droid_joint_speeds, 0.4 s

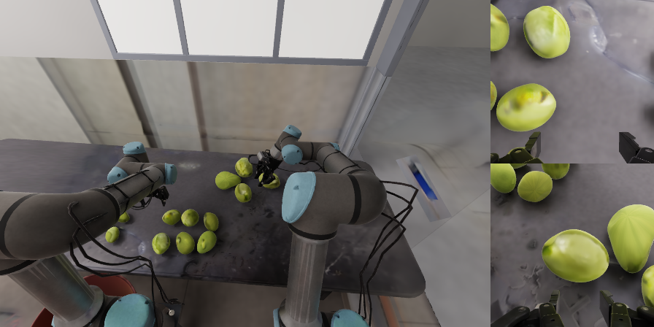R joints 91 -60 86 -104 -64 65, 608 -46 106, -18 43 -88, 92 39 0, 49. L joints 91 -80 114 -113 -92 -6, 446 434 82, -19 -4 -98, -12 99 -1, 88. Camera -102 -17 949, 70 4 -71, 6 -100 1

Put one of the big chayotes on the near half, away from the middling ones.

[-0.01, 0.00, 0.00, 0.00, 0.01, -0.01, 0.43, -0.30, 0.05, 0.05, -0.47, -0.47, -1.76, 0.00]
